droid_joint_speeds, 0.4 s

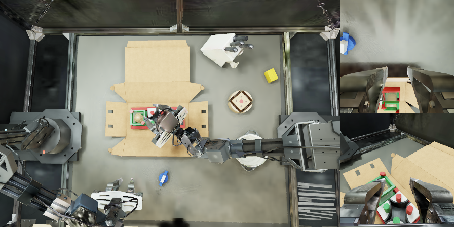R joints 5 26 18 68 -43 -44, 86 96 110, 56 75 -35, 79 -61 -3, 44. L joints -39 9 19 15 74 49, -151 173 102, 28 -1 -96, 1 100 -1, 29. Camera 4 4 860, 10 3 -99, 2 -100 -3

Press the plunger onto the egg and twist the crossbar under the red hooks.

[-0.23, -0.38, 0.42, -0.25, 0.43, 0.17, 0.32, 0.09, 0.23, -0.24, 0.12, -0.06, 0.36, 0.57]
